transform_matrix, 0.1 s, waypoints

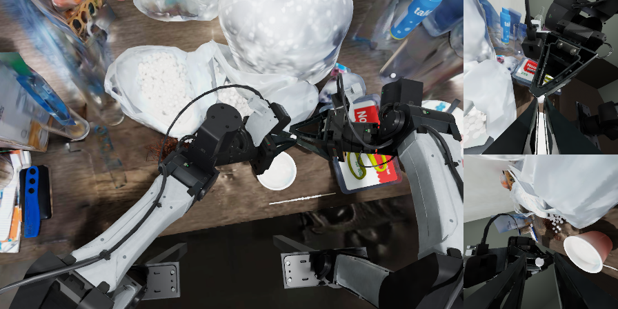R 293 -159 182, 24 86 -44, -28 -37 -88, 42. L 283 -137 178, 15 -92 -36, -87 -30 40, 11. Camera 148 -8 762, 19 -2 -98, -7 -100 1
right matrix: 0.928 -0.284 0.242 0.293 -0.340 -0.374 0.863 -0.159 -0.154 -0.883 -0.444 0.182; gripper: 0.042
left matrix: 0.477 -0.866 0.150 0.283 -0.248 -0.296 -0.923 -0.137 0.844 0.403 -0.356 0.178; gripper: 0.011

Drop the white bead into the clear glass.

right matrix: 0.926 -0.292 0.241 0.293 -0.342 -0.374 0.862 -0.159 -0.161 -0.880 -0.446 0.181; gripper: 0.043
left matrix: 0.479 -0.866 0.146 0.284 -0.246 -0.292 -0.924 -0.137 0.843 0.407 -0.353 0.178; gripper: 0.009
